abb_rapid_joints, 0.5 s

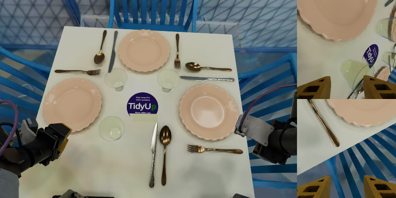R joints -17 65 57 -72 0 -79, 191 -289 161, 16 -6 -98, 87 -46 17, 34. L joints 42 60 37 -53 37 -22, 207 279 125, 56 -32 -77, 65 -41 64, 33. Camera 93 25 698, 38 1 -92, 2 -100 0
T_ROB_R: MoveAbsJ [-16.9,64.8,56.6,-71.9,0.3,-79.4], vmax, fine, tool0;
T_ROB_R: g_MoveTo 33.8;
T_ROB_L: MoveAbsJ [42.0,59.5,37.2,-52.7,37.4,-21.7], vmax, fine, tool0;
T_ROB_L: g_MoveTo 32.7;

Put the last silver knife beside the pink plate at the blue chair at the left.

T_ROB_R: g_MoveTo 33.6;
T_ROB_L: MoveAbsJ [-19.7,66.0,53.2,-62.3,6.3,-46.6], vmax, fine, tool0;
T_ROB_L: g_MoveTo 44.0;
